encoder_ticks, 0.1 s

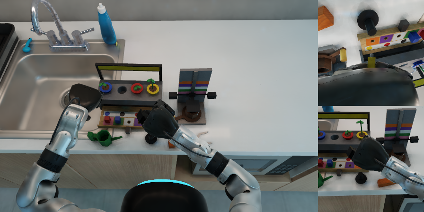R joints -40 -24 52 4 -89 4 -12, 358 43 80, 65 19 -73, 0 97 24, 14, tips -42 75 119, -37 96 115, -61 44 48. L joints -29 63 -24 -6 41 10 -34, 348 242 96, 0 1 -100, 90 -43 0, 30, tips 39 69 123, 41 106 117, 60 45 47. Camera 2 -2 722, 51 4 -86, 5 -100 -2
1595,1772,2638,2091,1037,2097,1909,14,-42,75,119,-37,96,115,-61,44,48,1714,2769,1780,1980,2520,2160,1667,30,39,69,123,41,106,117,60,45,47

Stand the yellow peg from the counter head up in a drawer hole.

1571,1764,2676,2163,979,2083,1772,0,-42,75,119,-37,97,115,-61,44,48,1714,2769,1780,1980,2520,2160,1667,28,39,68,123,41,107,117,60,45,47
